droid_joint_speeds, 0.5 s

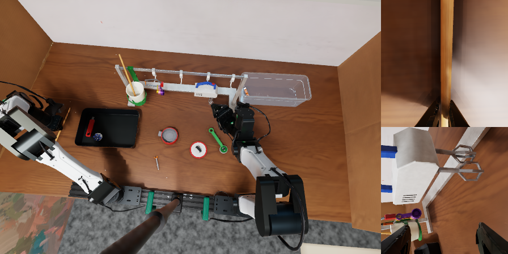R joints 10 84 30 24 -25 67, 370 -123 137, 72 53 -45, -25 -40 -88, 52. L joints 52 132 98 -58 1 55, 262 590 15, 0 -1 -100, -6 -100 1, 6. Camera 17 -44 871, 34 2 -94, 10 -100 1

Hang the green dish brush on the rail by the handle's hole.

[-0.03, 0.25, 0.85, -1.78, 0.02, -1.39, 0.45, 0.00, 0.00, 0.00, 0.00, 0.00, 0.00, 1.00]
